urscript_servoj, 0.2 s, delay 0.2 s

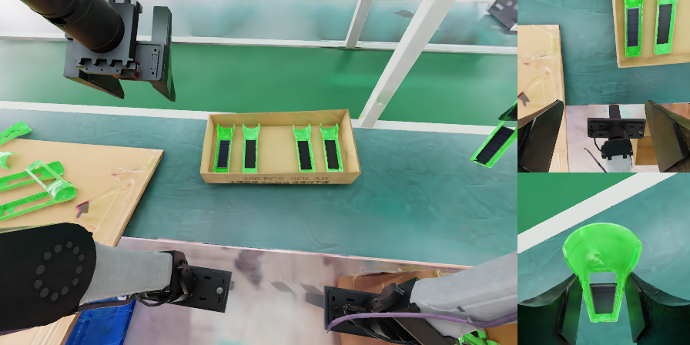R joints -37 111 94 -27 -12 -8, 428 -497 174, 68 -27 -68, -40 -92 -4, 42. L joints 12 87 110 -87 5 9, 277 258 312, 44 1 -90, 3 -100 0, 87. Camera 23 28 549, 46 8 -88, 13 -99 -2
servoj([-0.6482, 1.9315, 1.6480, -0.4796, -0.2036, -0.1378]) # right
rq_move(131) # right
servoj([0.2050, 1.5098, 1.9172, -1.5227, 0.0799, 0.1604]) # left
rq_move(0) # left

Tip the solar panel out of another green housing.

servoj([-0.7389, 2.0540, 1.7133, -0.1793, -0.2849, -0.1478]) # right
rq_move(255) # right
